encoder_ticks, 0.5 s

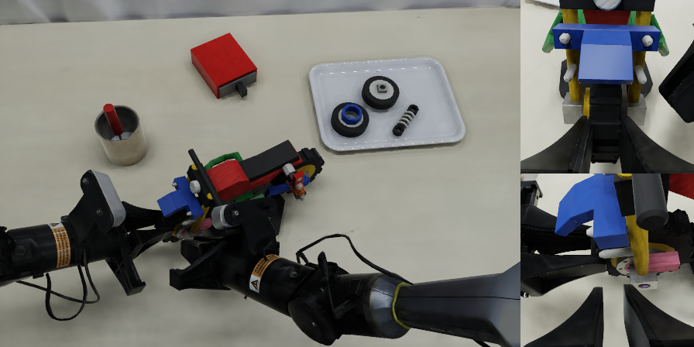R joints 66 102 -41 23 -23 25, 222 75 105, 49 67 -56, 40 -74 -53, 14. L joints 1 98 -21 75 -53 -22, 259 126 93, 38 -77 -51, -90 -44 0, 21. Camera -6 20 737, 47 -5 -88, -4 -100 4
2798,3206,1582,2309,1783,2331,14,2061,3163,1807,2904,1448,1799,21

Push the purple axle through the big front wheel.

2818,3187,1595,2368,1818,2286,14,2066,3164,1803,2908,1445,1803,0
